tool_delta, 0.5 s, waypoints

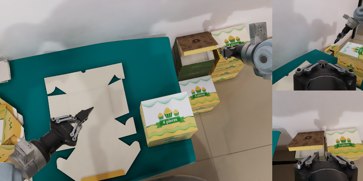R 299 1022 499, -20 85 48, 97 12 19, 19. L -125 876 244, 63 34 70, 74 0 -67, 0. Camera 1401, 0 95 32, 100 0 0

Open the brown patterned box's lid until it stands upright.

R475510543500499500501 L500500500
